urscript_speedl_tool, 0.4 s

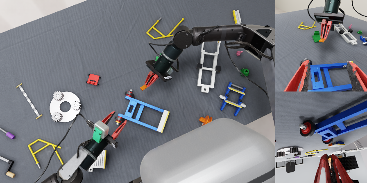R 42 805 226, -47 70 -54, 62 -17 -76, 5. L -70 738 74, 59 25 77, 81 -16 -57, 46. Camera 923, 0 97 23, 100 0 0

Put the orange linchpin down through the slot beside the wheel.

speedl(in_tool([-0.051, 0.021, 0.023, -0.15, -0.13, -0.10]), a=5) # right
rq_move(255) # right
speedl(in_tool([0.020, -0.006, 0.019, -0.01, 0.01, 0.00]), a=5) # left
rq_move(125) # left
